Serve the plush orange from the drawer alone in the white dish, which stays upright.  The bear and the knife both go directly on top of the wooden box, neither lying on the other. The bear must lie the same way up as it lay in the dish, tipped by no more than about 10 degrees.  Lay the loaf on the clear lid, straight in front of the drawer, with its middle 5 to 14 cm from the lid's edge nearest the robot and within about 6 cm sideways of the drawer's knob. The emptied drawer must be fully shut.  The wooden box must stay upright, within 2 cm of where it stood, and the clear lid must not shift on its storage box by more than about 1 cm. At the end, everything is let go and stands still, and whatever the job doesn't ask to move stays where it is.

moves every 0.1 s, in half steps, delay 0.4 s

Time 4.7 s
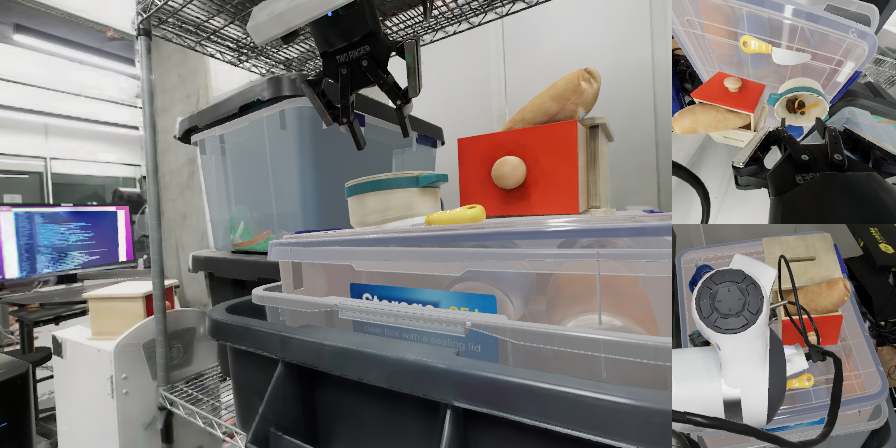C501 R518479369532584543409515539053e424403251

R509510514491492501500
R506508511492494503500
R505508510492494503500
R506508511492494503500
R506510511490494503500
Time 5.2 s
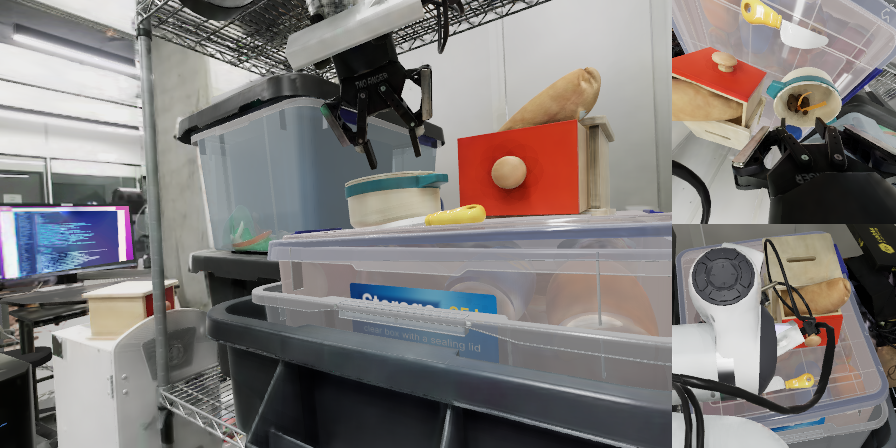C501 R522483375530586541406519530053e429405259

R505508510493494502500
R502506507495496502500
hold
hold
R497498497
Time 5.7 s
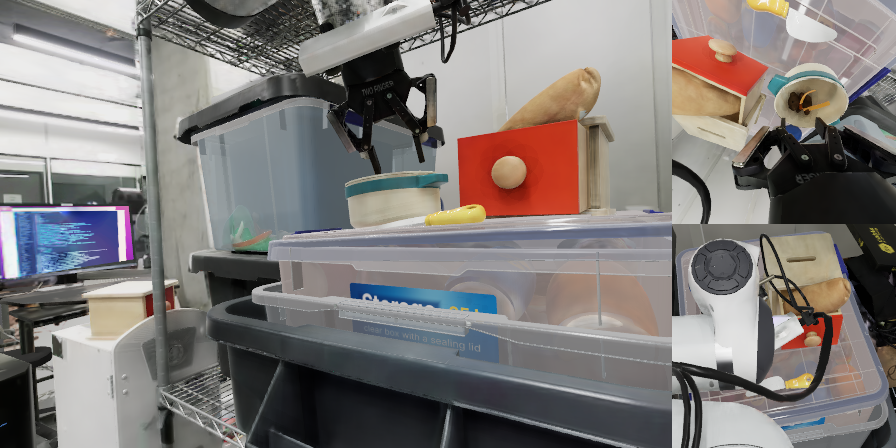C501 R524485378529587540405520525053e431407262

R495498496
R497498497
R497500497
hold
hold
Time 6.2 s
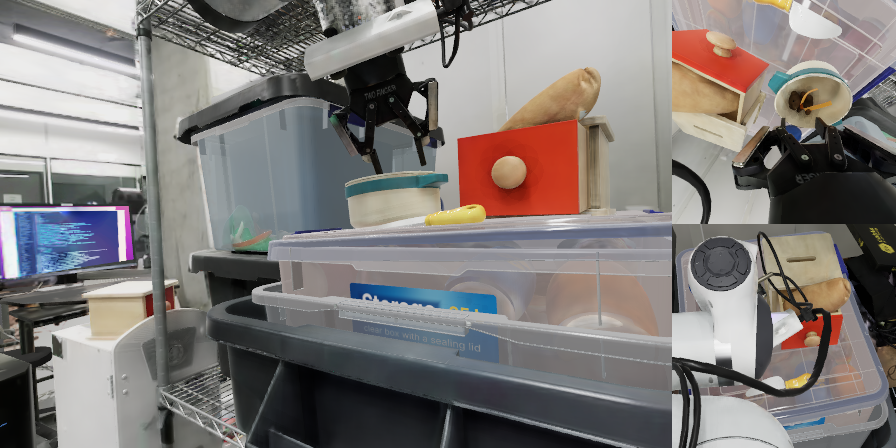C501 R524485378529587539405520524053e432407263

hold
hold
hold
hold
hold
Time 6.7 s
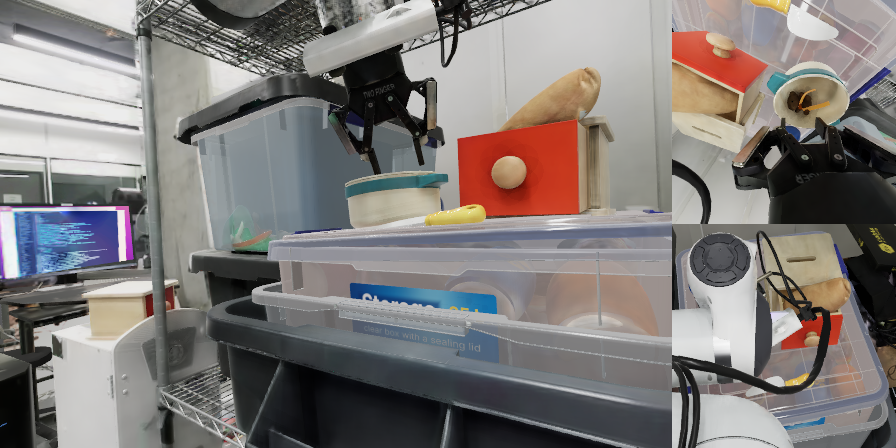C501 R524485378528588538405520524053e432407263

hold
R503512499497500503500
R505526498493500506500
R507540498491500505500
R508548501494500504500
R507538505
R507534505
